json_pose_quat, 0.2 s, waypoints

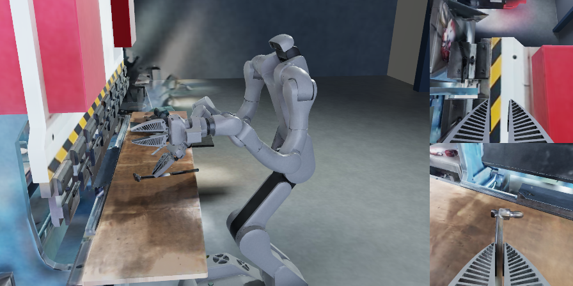R 417 -9 84, 69 19 -70, 26 -97 0, 11. L 521 375 400, 99 10 0, 0 0 100, 30. Base. Camera 610 1672 838, -25 -91 -34, -96 27 0
{"right": {"position": [0.417, -0.009, 0.084], "rotation": [0.050, -0.913, -0.122, -0.386], "gripper": 0.011}, "left": {"position": [0.521, 0.375, 0.400], "rotation": [0.474, 0.473, 0.526, 0.524], "gripper": 0.030}, "base": [0.000, 0.000, 0.000]}

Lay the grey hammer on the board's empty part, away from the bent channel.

{"right": {"position": [0.417, 0.016, 0.082], "rotation": [0.058, -0.912, -0.146, -0.378], "gripper": 0.000}, "left": {"rotation": [0.474, 0.474, 0.527, 0.523], "gripper": 0.032}}
